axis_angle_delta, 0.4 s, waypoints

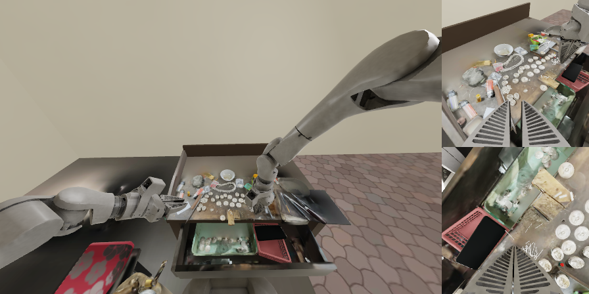R 412 -146 22, -1 1 -100, 79 61 0, 0. L 383 203 155, 49 -51 -71, -73 -69 0, 19. Base. Camera 49 31 662, 84 0 -55, -1 -100 -2

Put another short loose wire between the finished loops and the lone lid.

right position: 2.3 -1.8 0.1; rotation: -0.24 -0.26 0.93 1.8
left position: 0.0 0.0 0.0; rotation: -0.11 -0.28 -0.95 0.1; gripper: 2.0
